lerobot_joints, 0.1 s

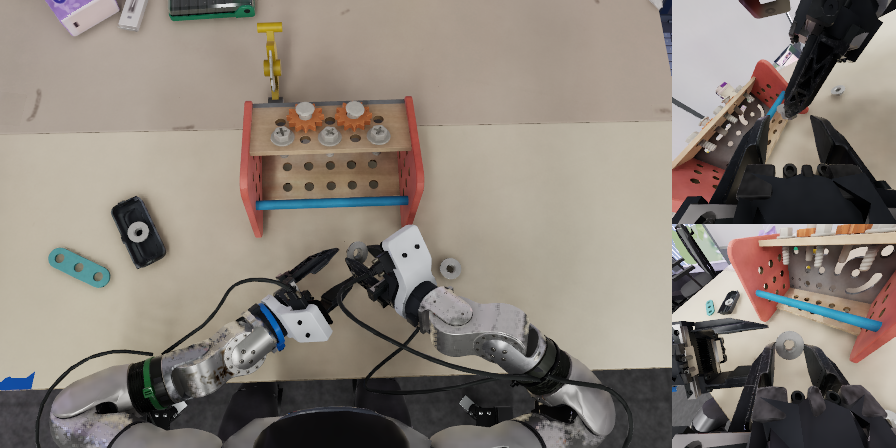R joints -21 -58 12 -45 99 48 -33, 253 -51 120, 60 60 -53, 56 -79 -26, 32. L joints -26 53 -56 -45 -10 22 15, 237 -21 120, 62 -77 -15, -69 -45 -56, 45. Camera 103 -6 847, 26 -1 -97, -2 -100 1
{"right_j1.pos": -21.3, "right_j2.pos": -58.5, "right_j3.pos": 11.7, "right_j4.pos": -44.9, "right_j5.pos": 99.0, "right_j6.pos": 48.3, "right_j7.pos": -33.0, "right_grip.pos": 39, "left_j1.pos": -26.0, "left_j2.pos": 53.4, "left_j3.pos": -56.3, "left_j4.pos": -45.2, "left_j5.pos": -9.7, "left_j6.pos": 22.3, "left_j7.pos": 14.6, "left_grip.pos": 56}

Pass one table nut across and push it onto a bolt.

{"right_j1.pos": -21.2, "right_j2.pos": -58.5, "right_j3.pos": 11.7, "right_j4.pos": -44.9, "right_j5.pos": 99.0, "right_j6.pos": 48.3, "right_j7.pos": -33.0, "right_grip.pos": 0, "left_j1.pos": -26.0, "left_j2.pos": 53.4, "left_j3.pos": -56.3, "left_j4.pos": -45.2, "left_j5.pos": -9.7, "left_j6.pos": 22.4, "left_j7.pos": 14.6, "left_grip.pos": 56}
